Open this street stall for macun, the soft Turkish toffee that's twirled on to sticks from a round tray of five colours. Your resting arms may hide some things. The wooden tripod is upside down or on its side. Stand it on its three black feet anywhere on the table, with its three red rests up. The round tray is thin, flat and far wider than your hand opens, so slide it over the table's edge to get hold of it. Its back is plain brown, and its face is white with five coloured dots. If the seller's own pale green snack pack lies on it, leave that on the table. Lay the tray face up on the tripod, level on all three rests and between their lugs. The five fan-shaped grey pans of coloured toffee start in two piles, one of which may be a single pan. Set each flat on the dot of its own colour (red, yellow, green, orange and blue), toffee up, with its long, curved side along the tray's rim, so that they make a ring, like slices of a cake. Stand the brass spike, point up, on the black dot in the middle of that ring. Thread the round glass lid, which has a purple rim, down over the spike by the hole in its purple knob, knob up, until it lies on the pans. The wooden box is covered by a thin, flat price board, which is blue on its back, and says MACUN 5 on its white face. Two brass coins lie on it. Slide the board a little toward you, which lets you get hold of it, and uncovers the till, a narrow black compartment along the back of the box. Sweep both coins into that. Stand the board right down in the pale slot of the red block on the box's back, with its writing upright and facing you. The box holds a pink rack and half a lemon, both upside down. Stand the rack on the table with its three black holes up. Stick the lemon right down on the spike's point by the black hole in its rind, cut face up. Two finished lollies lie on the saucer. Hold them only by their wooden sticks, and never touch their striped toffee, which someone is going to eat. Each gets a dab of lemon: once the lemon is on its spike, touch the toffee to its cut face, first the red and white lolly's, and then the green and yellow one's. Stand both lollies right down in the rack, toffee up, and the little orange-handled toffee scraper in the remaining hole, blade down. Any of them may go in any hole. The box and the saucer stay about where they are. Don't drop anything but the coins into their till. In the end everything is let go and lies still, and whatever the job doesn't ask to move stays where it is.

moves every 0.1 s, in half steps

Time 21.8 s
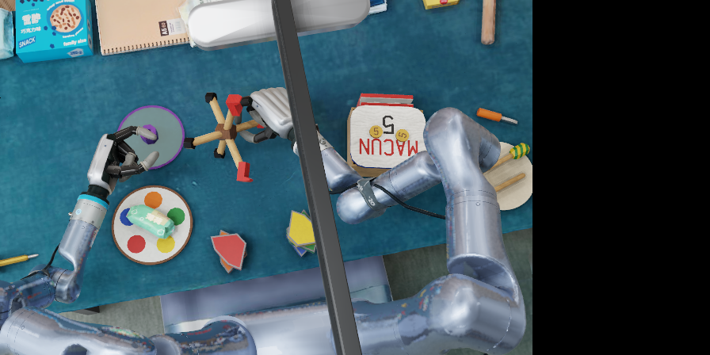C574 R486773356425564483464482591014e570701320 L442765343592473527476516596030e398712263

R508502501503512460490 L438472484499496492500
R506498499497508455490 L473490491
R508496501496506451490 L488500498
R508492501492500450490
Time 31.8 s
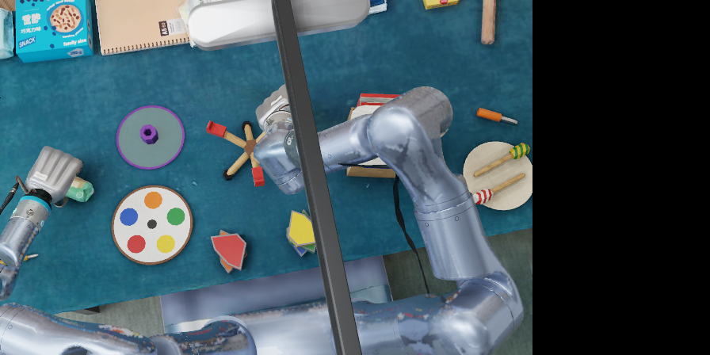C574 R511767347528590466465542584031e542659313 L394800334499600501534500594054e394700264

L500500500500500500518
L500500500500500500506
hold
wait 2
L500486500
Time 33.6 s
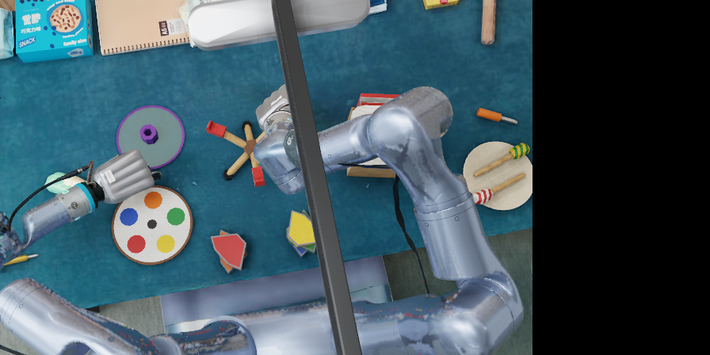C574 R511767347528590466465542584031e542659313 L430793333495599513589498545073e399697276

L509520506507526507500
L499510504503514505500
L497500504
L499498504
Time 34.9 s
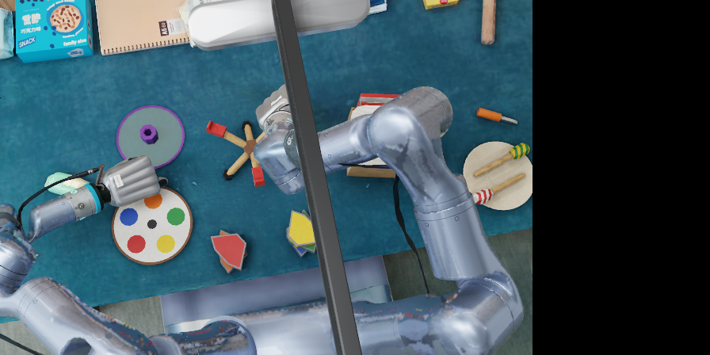C574 R511767347528590466465542584031e542659313 L431802334494598517594500534074e405709278

hold
L501500492
L505500485
L509500473
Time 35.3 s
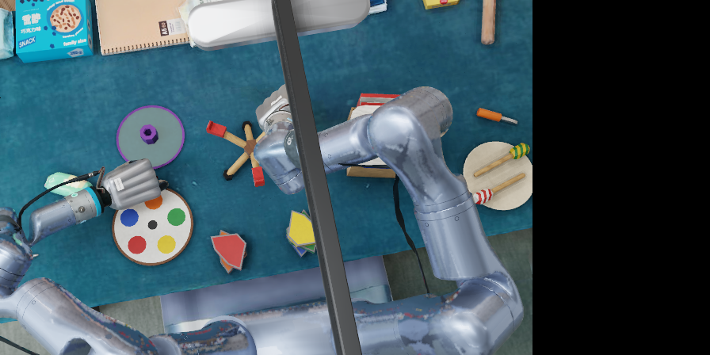C574 R511767347528590466465542584031e542659313 L431802332493598518594500533074e404707277

L514500466
L517502456
L520504451
L521502447
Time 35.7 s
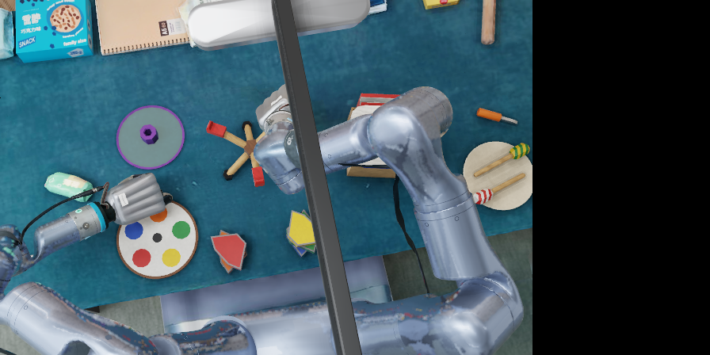C574 R511767347528590466465542584031e542659313 L434802324493598518594500533074e400704274

L521502447
L521502447
L521502449
L518502450
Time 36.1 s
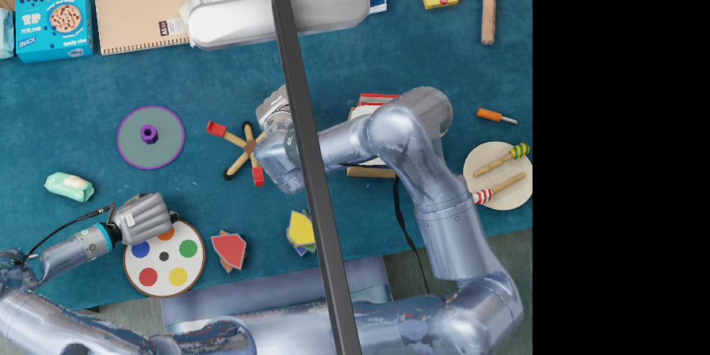C574 R511767347528590466465542584031e542659313 L438802314494598518594500534074e397701270

L518504450
L515504458
L512502465
L502502486
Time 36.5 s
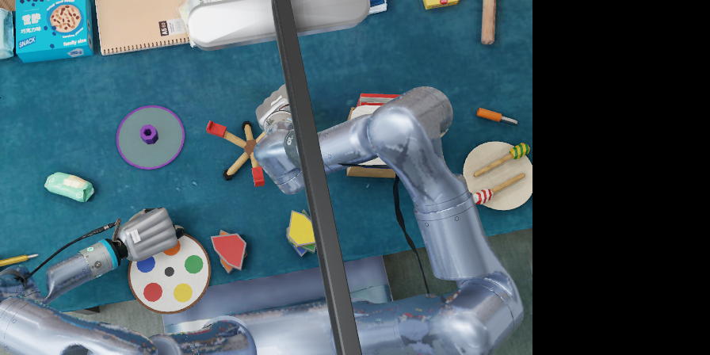C574 R511767347528590466465542584031e542659313 L441802308494598517594500534074e396701267

L498502502
L495502505
hold
hold
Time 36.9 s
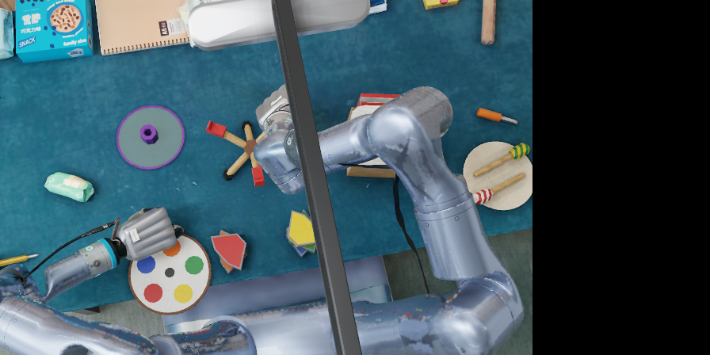C574 R511767347528590466465542584031e542659313 L440802308494598517594500534074e396701267

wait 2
R517496505496500499500 L502486500
R537494508490498498500 L502474500
R566492515488496502500 L500464498506506503460
R586490516487494506500 L499462496511512508460
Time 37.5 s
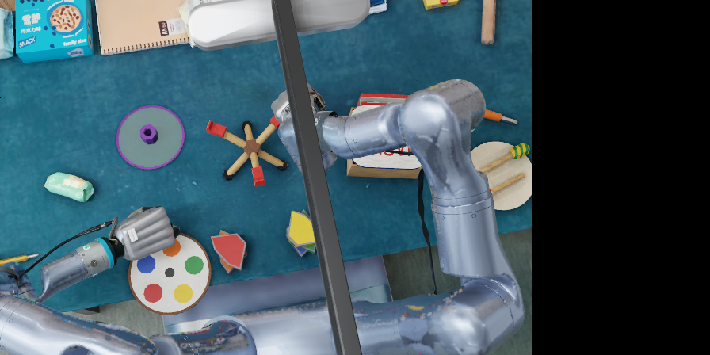C574 R518765348530588462463547580031e551657314 L440798308493598519595501532056e395696267

R600492519497500506500 L498464486518522515477
R599496514507504505500 L496466477525530522494
R576500507511504498500 L492472464528534525500
R552500503511504494500 L489480456528534525500
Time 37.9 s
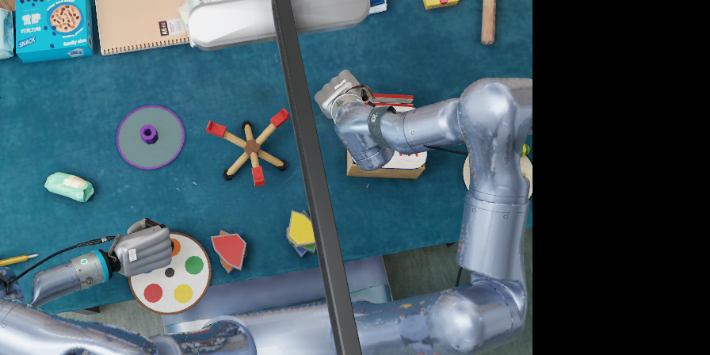C574 R539764352527590465464543583031e568654314 L438790303484589543599514509032e393688265

R522500500507500495500 L488488449527532523500
R510500502 L486492447527532523500
L485498441526534525500
L484502439526534525500
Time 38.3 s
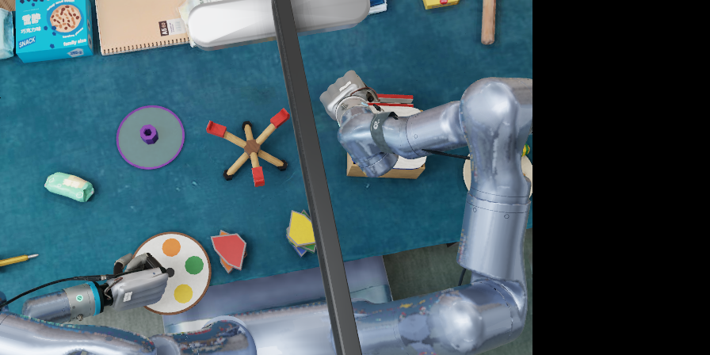C574 R541764352528590466465542584031e568654314 L436788291484574566594532487032e391685258

L484508439527532523500
L484510440529532523500
L484514440528532525500
L483516442528532525500
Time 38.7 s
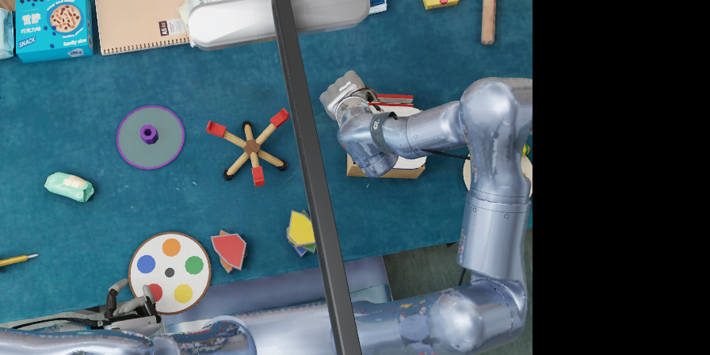C574 R541764352528590466465542584031e568654314 L434790279493554584581552473032e389686250

L485518447529534523500
L488520449527534523500
L489522454528534525500
L491522458528534525500
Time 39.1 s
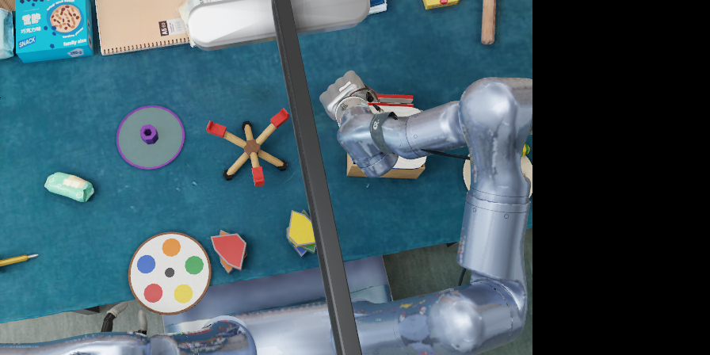C574 R541764352528590466465542584031e568654314 L433793268510534593562571467032e389689242

L494522464528534525500e502516488
L495522469528536525500e501518494
L503526468527538523500
L504524478529536523500
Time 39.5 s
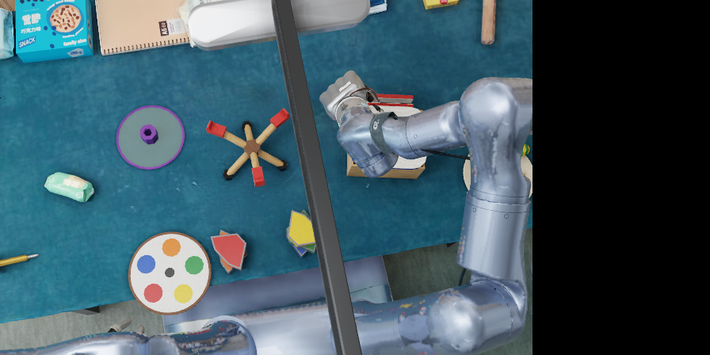C574 R541764352528590466465542584031e568654314 L433797261533516593539587471032e389693239

L505522493528536525500
L508522499528536525500e502510500
L516520511529536521500e501512508
L523520510525538520500
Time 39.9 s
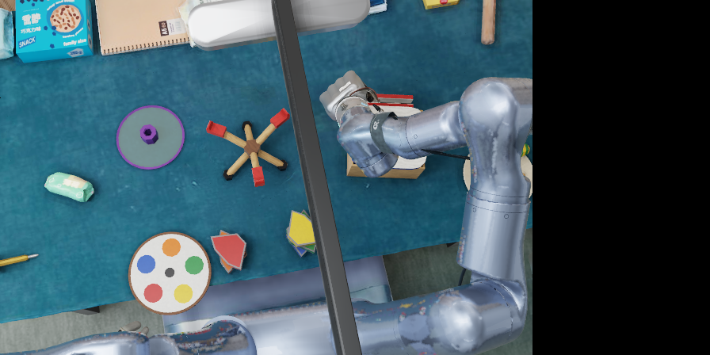C574 R541764352528590466465542584031e568654314 L436802261557505582516597483032e390695238

L524516526527538521500
L524512536527536521500
L521508534520526515500
L516506527514518511500
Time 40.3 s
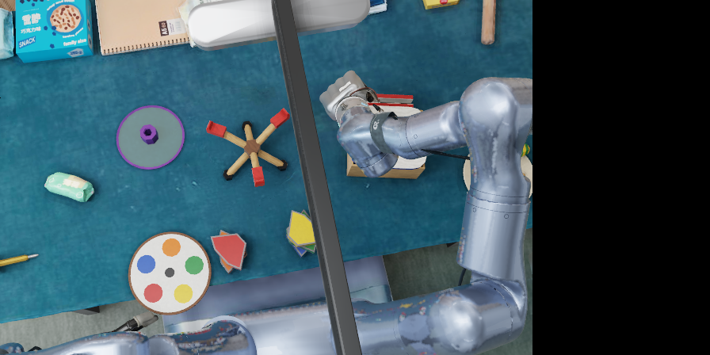C574 R541764352528590466465542584031e568654314 L441804267575501567501600498032e390696238

L510502514507510505500
L503500507e500502514
Le500500512
hold
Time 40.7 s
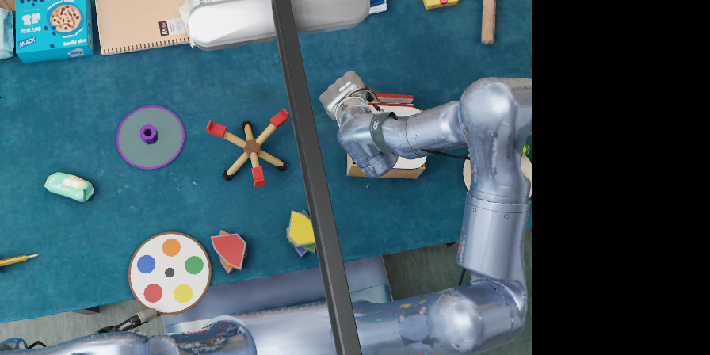C574 R541764352528590466465542584032e568654314 L442804268576501565499600500032e390697239

hold
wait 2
L511500508
L519498517500500498500
L525498522
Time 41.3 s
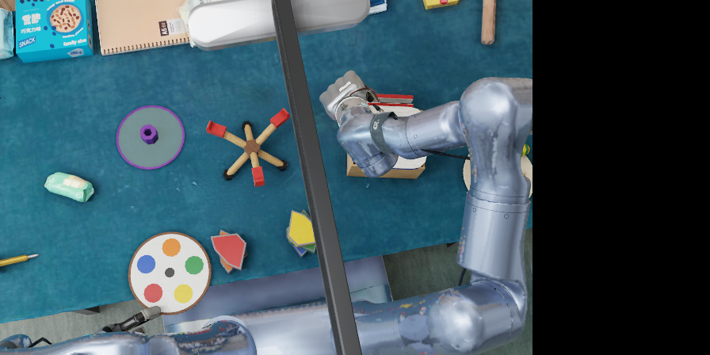C574 R541764352528590466465542584032e568654314 L444804270576500565500600500032e390697240

L523500522
L517500517
L514500514
L509502508500498500471
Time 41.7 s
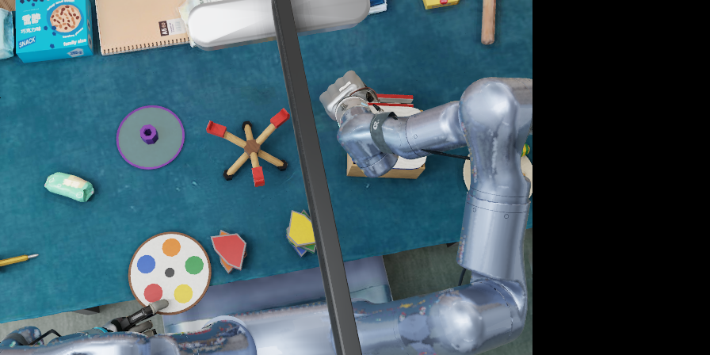C574 R541764352528590466465542584032e568654314 L448804273576500565500600500019e390698241

L503500505502498500471
hold
hold
hold
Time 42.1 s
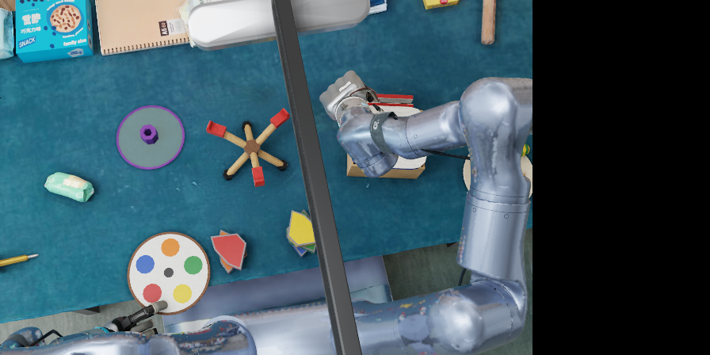C574 R541764352528590466465542584032e568654314 L448804273576500565500600500006e390698241

L502492502
L500484500
L500476500
L500472500e495474507
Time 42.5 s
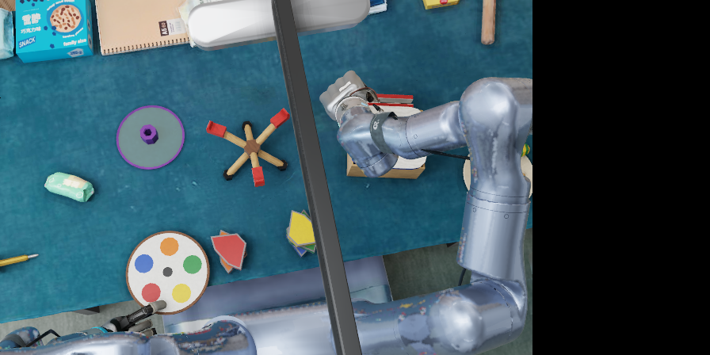C574 R541764352528590466465542584032e568654314 L447801273576500565500600501006e390695240

L502482502
L504494499
hold
hold
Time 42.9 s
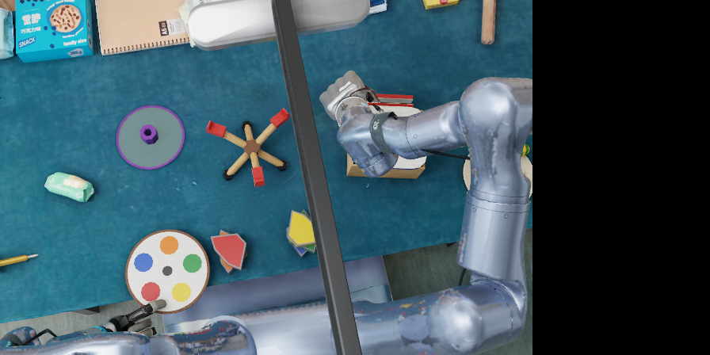C574 R541764352528590466465542584032e568654314 L448799273576500565500600501006e389694241

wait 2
L502478498497504493498
L502454498496508487498
L520426524497516483498
L537408545495522481498
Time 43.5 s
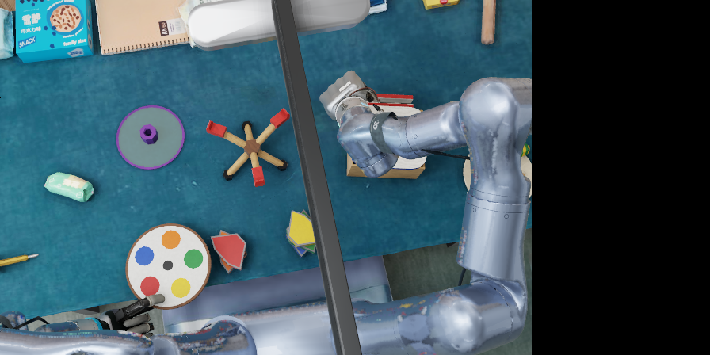C574 R541764352528590466465542584032e568654314 L450788277580495560509600497006e390685254

L558412577499524484498
L566430592499524492498
L572444605502522498498
L573456611504520501498
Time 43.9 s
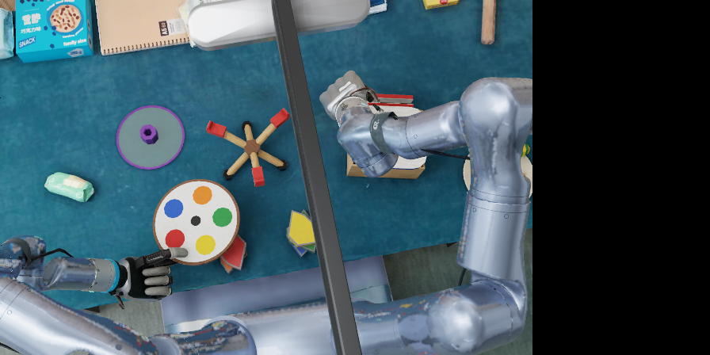C574 R541764352528590466465542584032e568654314 L463775297587491548513599494006e400674277

L572468613505518505498
L570474617507518507498
L567482621507516509498
L567488625506514511498
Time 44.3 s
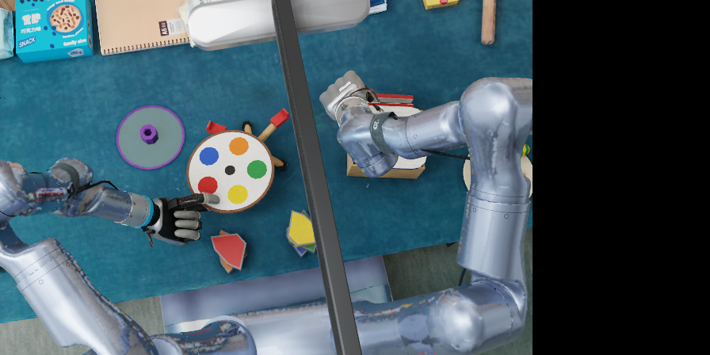C574 R541764352528590466465542584032e568654314 L478770321592494539508600495006e418669294

L559498611508510513498
L549504597510506514498
L523520555507500509498e534518518
L507528521506498503498
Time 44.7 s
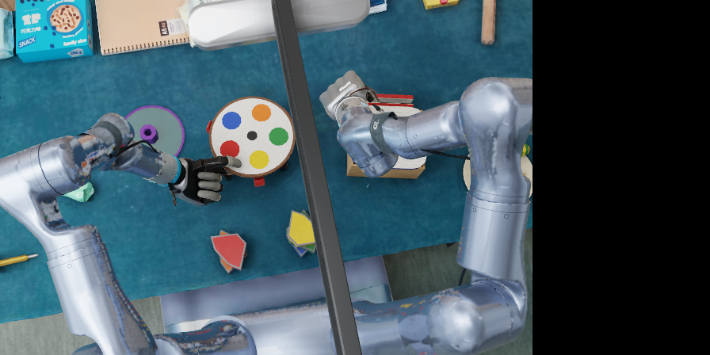C574 R541764352528590466465542584032e568654314 L486773336593500537501600499006e432671302

L499520504
L501504506
L499498506
hold
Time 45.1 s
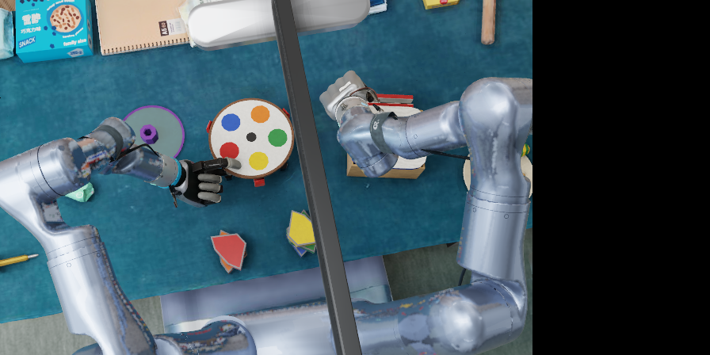C574 R541764352529590466465542584032e568654314 L486774336593499537501600500006e431673302

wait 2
L499500504504498503498
L501500506506498503498
L502504502
L502508500
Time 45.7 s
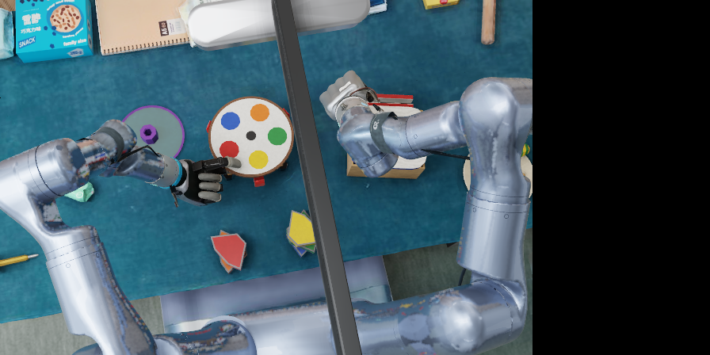C574 R541764352529590466465542584032e568654314 L486775337592500538499600502006e431672302

L500514500
L500516502
L499514504
L499512504
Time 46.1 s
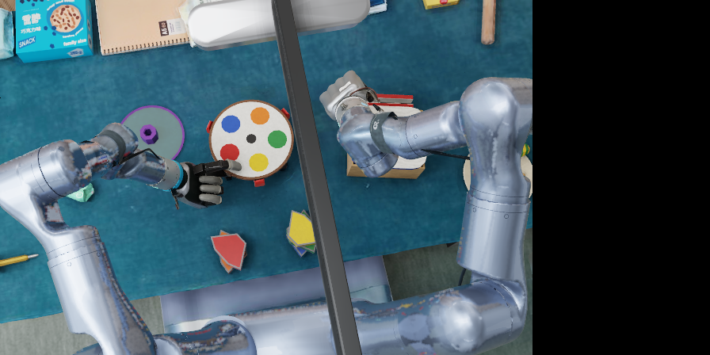C574 R541764352529590466465542584032e568654314 L486778337592500538500600502006e431675302

L499506504
hold
hold
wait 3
L500500500500500500529
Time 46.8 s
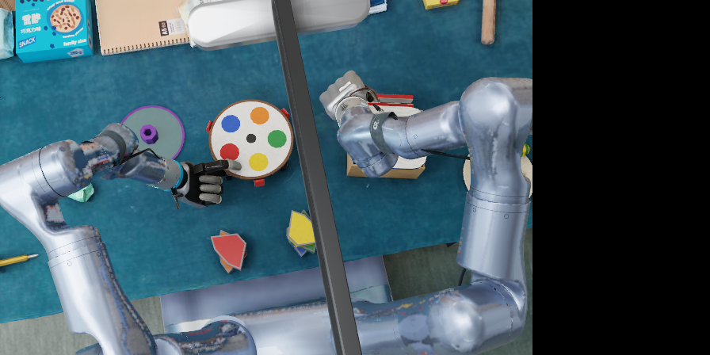C574 R541764352529590466465542584032e568654314 L486778337592500538499600502009e431676302

L500500500500500500529
L500500500500500500517
L500500500500500500505
hold
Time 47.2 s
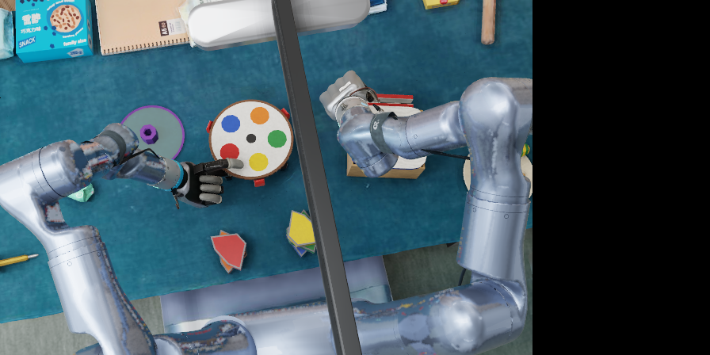C574 R541764352529590466465542584032e568654314 L486778337592500538500600502024e430676302

hold
hold
R479502503499498504534 L488502496
R456504507501496508534 L477502490
R418506503504488515517 L458500483
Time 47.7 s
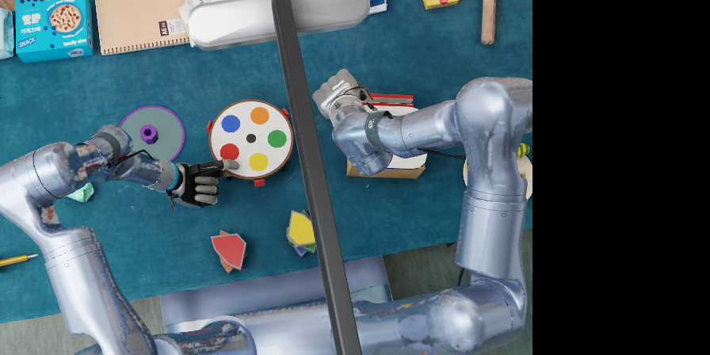C574 R537764353527591467464541584059e567655315 L484778337592499538499600503024e429676302

R394508501507480519505 L445500475
R392504488511470522500 L415498472
R403502476513464520500 L393494472
R417502462515460519500 L380492478
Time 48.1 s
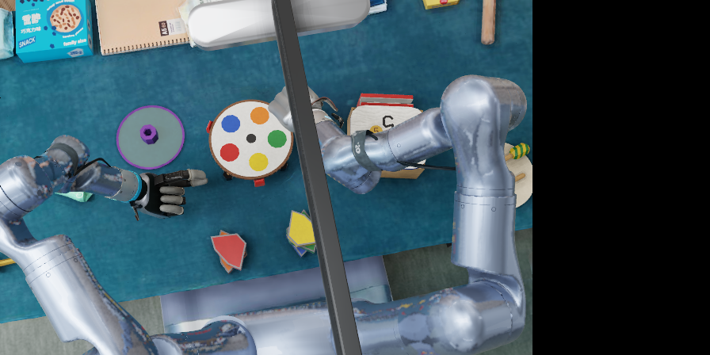C574 R513765349517597480439526575061e565662318 L464777331593499538500600502024e418675296

R426500457515458519500 L382490480
R437500451515456517500 L407494485
R442500448518456515500 L433496491
R449504443518454515500 L468496495
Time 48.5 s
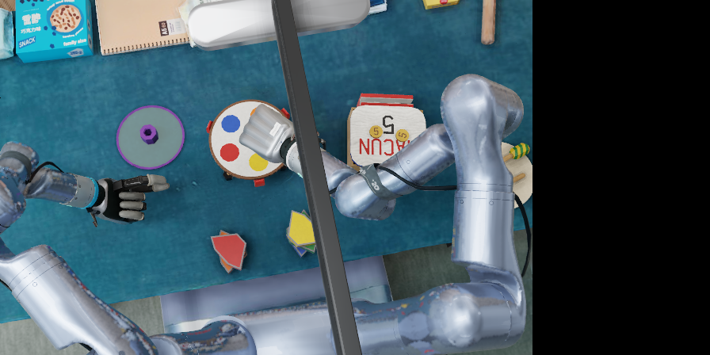C574 R499765339509600497416509553061e568672321 L448776328592499538500600502024e411677291

R455504440516454513500 L488498498
R463506439516454511500
R466508438516454511500
R470514434514452511500
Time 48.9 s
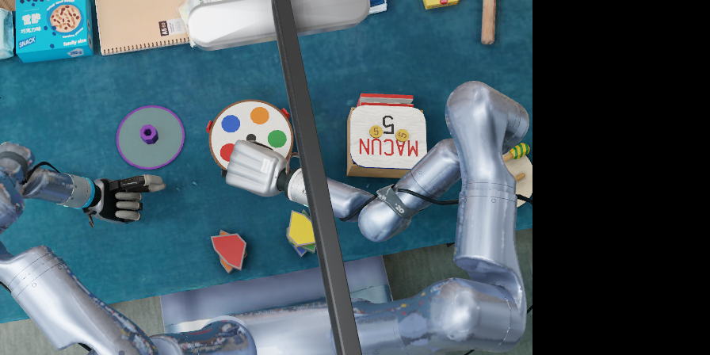C574 R492766328500600510404498527061e574681322 L447776328592500538499600502024e411677290

R472514435515452509500
R478520438517452507500 Le509498508
R478522436515450507500 Le509498508
R484530439516450503500 L499504496
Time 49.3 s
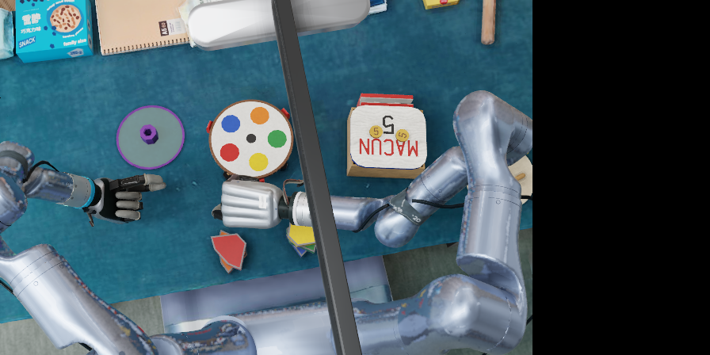C574 R486769313487597520401490487061e579689321 L447775328592499538500600502024e412676291

R484532440518450501500 L498504498
R487540443516450501500
R489546445516450499500
R491560456517452495500
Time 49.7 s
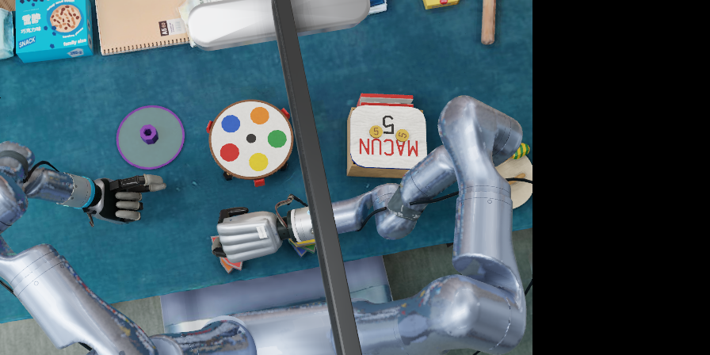C574 R483778302480595524412493453061e574693321 L447776328592500538500600502024e412677291

R492566462515454494500
R494554477511464496500
R494542485507474495500
R497520493505488497500
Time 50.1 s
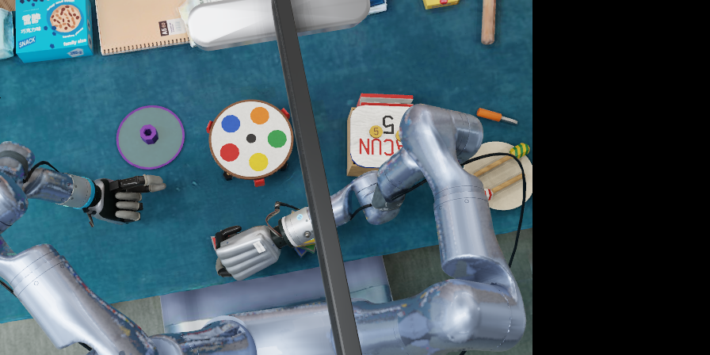C574 R482788297478594525425500434061e563695322 L447776328592500538500600502024e412677291

R499506496
hold
hold
hold
hold
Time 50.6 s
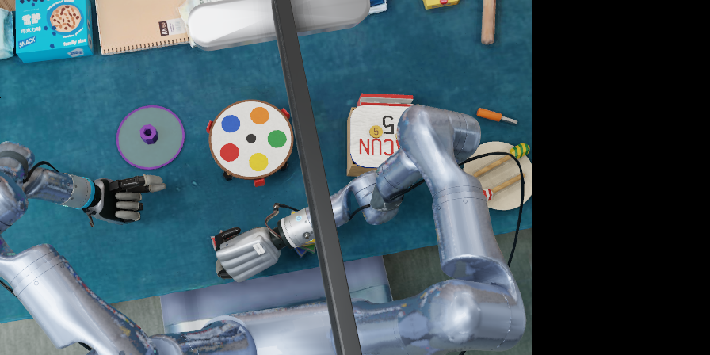C574 R482789297478594525425500434061e562696322 L447776328592500538500600502024e412677291

hold
hold
R497512504
R495526507
R493528507
